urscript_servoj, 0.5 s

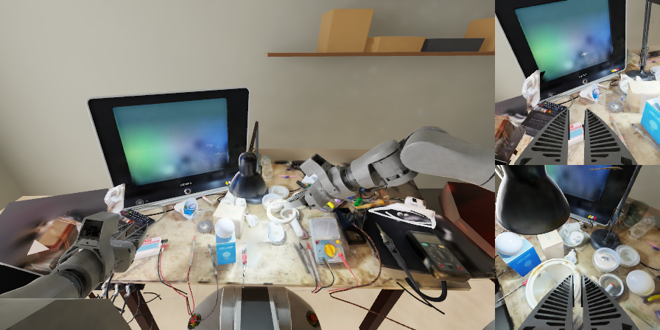R joints -46 -72 -42 -126 72 -54 4, 285 -117 184, 46 49 -74, 76 -65 4, 13. L joints 143 24 -25 -159 -30 40 14, 160 331 208, 89 7 -44, -2 -98 -19, 27. Base. Camera -240 25 642, 86 -1 -50, -1 -100 0
servoj([-0.8099, -1.2569, -0.7355, -2.2015, 1.2501, -0.9354, 0.0683]) # right
rq_move(227) # right
servoj([2.4871, 0.4239, -0.4343, -2.7764, -0.5278, 0.7031, 0.2465]) # left
rq_move(198) # left
set_base([0.000, 0.000, 0.0000])

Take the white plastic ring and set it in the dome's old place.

servoj([-0.6765, -1.1843, -0.8144, -1.8370, 0.9308, -0.9792, 0.4667]) # right
rq_move(255) # right
servoj([2.4893, 0.4300, -0.4352, -2.7754, -0.5327, 0.7001, 0.2537]) # left
rq_move(196) # left
set_base([0.000, 0.000, -0.0005])
